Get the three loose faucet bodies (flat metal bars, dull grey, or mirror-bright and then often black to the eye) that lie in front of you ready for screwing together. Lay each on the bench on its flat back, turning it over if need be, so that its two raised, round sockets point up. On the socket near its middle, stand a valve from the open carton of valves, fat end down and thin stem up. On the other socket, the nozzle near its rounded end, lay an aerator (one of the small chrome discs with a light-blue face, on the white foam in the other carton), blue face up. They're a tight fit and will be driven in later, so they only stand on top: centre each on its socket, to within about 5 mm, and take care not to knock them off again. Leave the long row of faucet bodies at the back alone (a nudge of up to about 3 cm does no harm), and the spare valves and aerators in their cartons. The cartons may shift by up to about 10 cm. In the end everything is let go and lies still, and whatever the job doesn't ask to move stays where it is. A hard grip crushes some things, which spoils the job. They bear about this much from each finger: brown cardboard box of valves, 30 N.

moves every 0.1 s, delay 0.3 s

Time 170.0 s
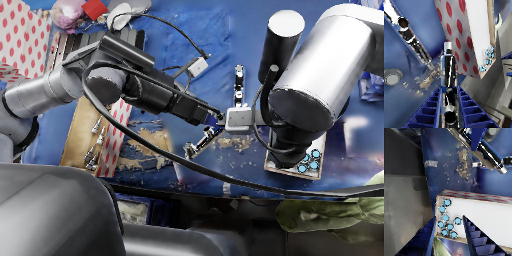C569 R506639275477596486511517598048e568564245 L476651290563576482558439446029e371593287

L483514485525533502490e501475502
L483511487521528502490e500478501
L486508488516523501490e500483500
L489505491511517501490e500487500
L493503496506510501490e500492500
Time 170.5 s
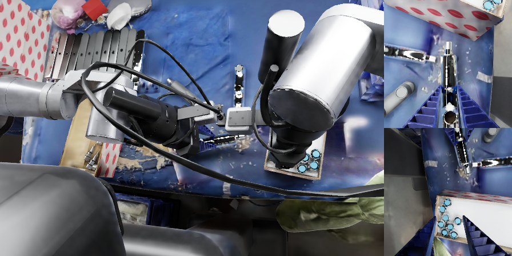C569 R506639275477596486511517598048e568564245 L468661283552585492507486401029e372579289

L497501499503504500490e500497500
L499501501
hold
hold
hold
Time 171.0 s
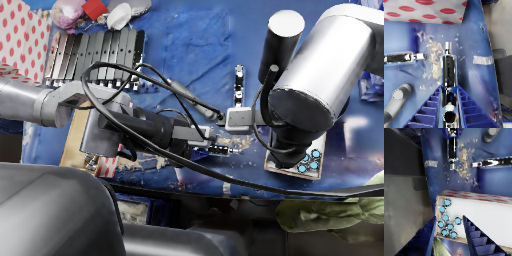C569 R506639275477596486511517598048e568564245 L465663279550587493486500401029e372574289

hold
L500506501
L500512501
L499518500
L499520500
L499514500
